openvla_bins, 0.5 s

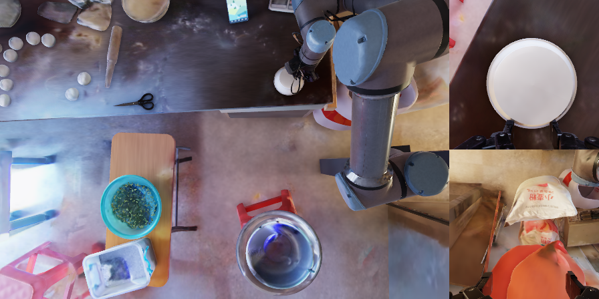R 1097 -259 290, 5 -43 90, -99 9 10, 87. L 308 -309 1051, 12 4 99, -48 -87 10, 45. Camera 1092, -11 -4 -99

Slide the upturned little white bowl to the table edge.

128 128 128 128 128 128 255 107 139 129 128 128 128 131
